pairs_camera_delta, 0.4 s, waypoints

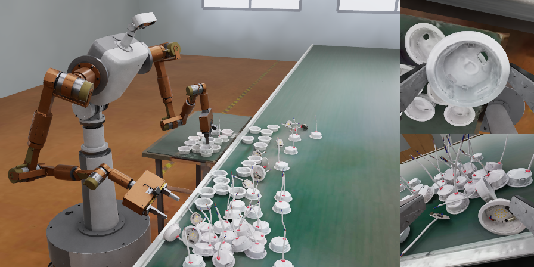R -108 262 1514, 87 46 -17, -43 55 -72, 84. L 45 29 2265, 11 94 33, -18 34 -92, 73. Camera 874, 0 -94 -34

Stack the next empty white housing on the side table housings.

R: rotation rx=-0.1 ry=+0.0 rz=+0.0 grip=-1 | L: position x=-14 y=+13 z=+9 rotation rx=-0.3 ry=-1.2 rz=+1.1 grip=-6
